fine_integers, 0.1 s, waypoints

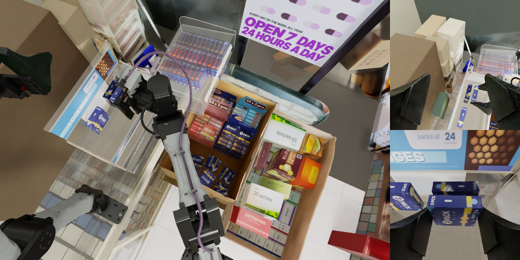R 348 258 589, -2 99 -14, 100 2 -2, 68. L 256 315 875, 94 33 -8, 34 -94 0, 87. Camera 159 -87 1228, 27 13 -95, 43 -90 0
34756,25823,58924,-13074,-13116,-11114,6753,25557,31459,87519,-21216,-3684,-19591,8700

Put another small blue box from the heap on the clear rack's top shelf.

34797,25656,59345,-13070,-13110,-11193,6374,25549,31428,87568,-21242,-3686,-19518,8700
